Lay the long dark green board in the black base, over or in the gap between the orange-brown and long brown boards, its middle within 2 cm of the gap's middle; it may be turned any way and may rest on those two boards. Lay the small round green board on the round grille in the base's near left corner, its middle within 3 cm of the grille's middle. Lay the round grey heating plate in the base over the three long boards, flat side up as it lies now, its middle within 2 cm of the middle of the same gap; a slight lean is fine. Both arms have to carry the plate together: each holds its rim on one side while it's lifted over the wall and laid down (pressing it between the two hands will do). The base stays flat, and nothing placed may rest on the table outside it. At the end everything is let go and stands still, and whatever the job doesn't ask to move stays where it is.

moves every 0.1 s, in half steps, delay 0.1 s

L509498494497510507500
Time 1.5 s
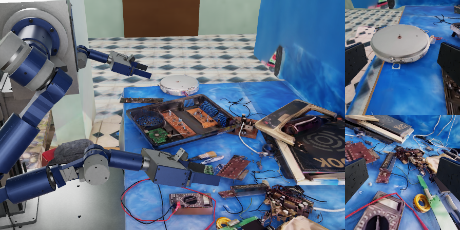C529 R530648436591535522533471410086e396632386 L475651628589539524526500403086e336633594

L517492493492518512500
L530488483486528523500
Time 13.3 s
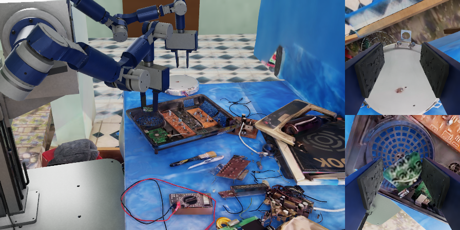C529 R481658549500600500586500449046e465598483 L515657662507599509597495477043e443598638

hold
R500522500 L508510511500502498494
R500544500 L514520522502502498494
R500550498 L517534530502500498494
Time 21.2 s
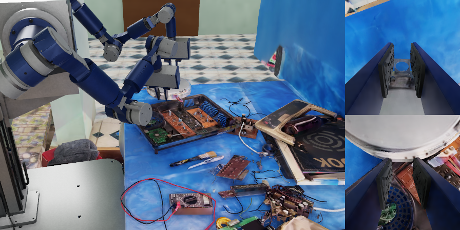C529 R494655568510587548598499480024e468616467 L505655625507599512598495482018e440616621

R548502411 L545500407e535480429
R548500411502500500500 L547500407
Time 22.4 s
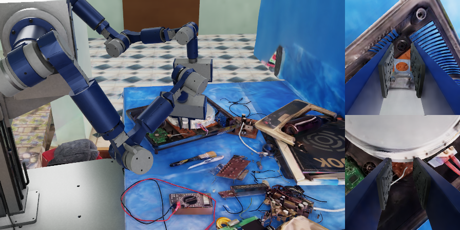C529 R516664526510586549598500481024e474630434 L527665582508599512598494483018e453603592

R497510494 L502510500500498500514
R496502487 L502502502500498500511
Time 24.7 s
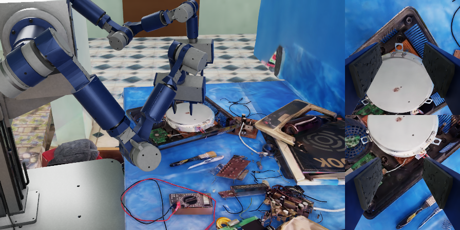C529 R513642516510586551598500481049e481625432 L526643580509599511598493482049e457595591

hold
hold
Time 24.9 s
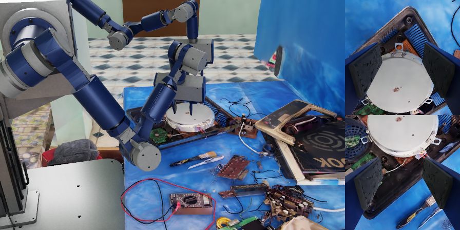C529 R513642516510586551598500481049e481625432 L526643580509599511598493482049e457595591

hold
hold
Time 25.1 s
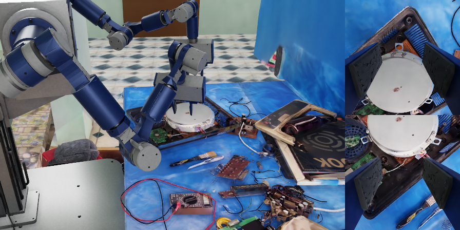C529 R513642516510586551598500481049e481625432 L526643580509599511598493482049e457595591

hold
hold
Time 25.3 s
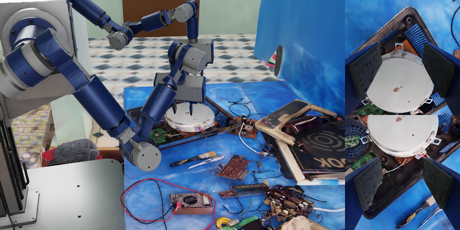C529 R513642516510586551598500481049e481625432 L526643580509599511598493482049e457595591

hold
hold
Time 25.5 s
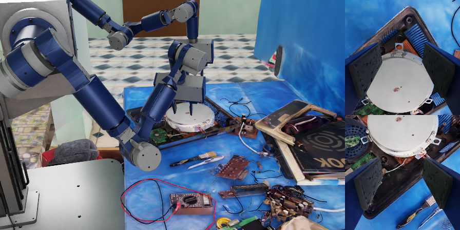C529 R513642516510586551598500481049e481625432 L526643580509599511598493482049e457595591

hold
hold
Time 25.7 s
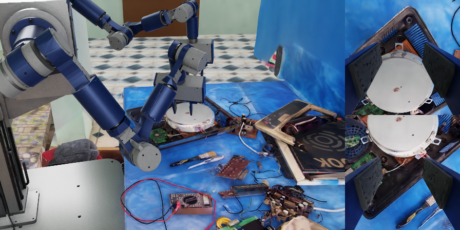C529 R513642516510586551598500481049e481625432 L526643580509599511598493482049e457595591

done
